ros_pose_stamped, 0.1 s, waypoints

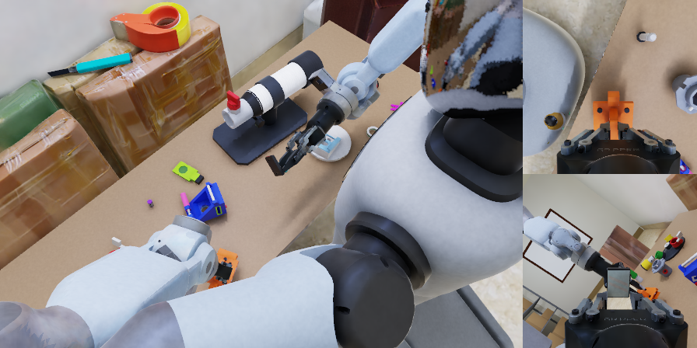R 280 -11 651, -10 99 -7, 58 0 -82, 33. L 250 214 525, 9 -25 -96, 91 41 -2, 12. Camera -15 357 1415, 36 -37 -86, -72 -70 0
right_pose: {position: {x: 0.2804, y: -0.0112, z: 0.6513}, orientation: {x: -0.686, y: -0.255, z: -0.173, w: 0.659}}
right_gripper: {position: 0.0333}
left_pose: {position: {x: 0.2503, y: 0.2143, z: 0.5254}, orientation: {x: 0.537, y: 0.833, z: -0.082, w: 0.107}}
left_gripper: {position: 0.0119}

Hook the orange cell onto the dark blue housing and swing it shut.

right_pose: {position: {x: 0.2759, y: 0.0017, z: 0.6688}, orientation: {x: -0.679, y: -0.241, z: -0.151, w: 0.677}}
right_gripper: {position: 0.0000}
left_pose: {position: {x: 0.2500, y: 0.2145, z: 0.5250}, orientation: {x: 0.537, y: 0.833, z: -0.081, w: 0.108}}
left_gripper: {position: 0.0000}
